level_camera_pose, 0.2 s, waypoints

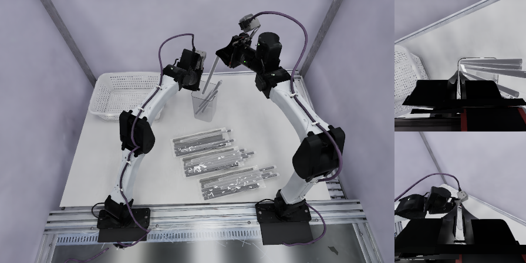R 61 542 662, -68 3 73, 72 20 66, 8. L -38 765 708, 24 71 66, 94 0 -35, 2. Camera 937, -3 85 52, 100 4 0
R515635416432503573572520566008 L491691427524571566594500465002

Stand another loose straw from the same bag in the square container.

R510650419433503574574513566000 L491692427524572565594501465000
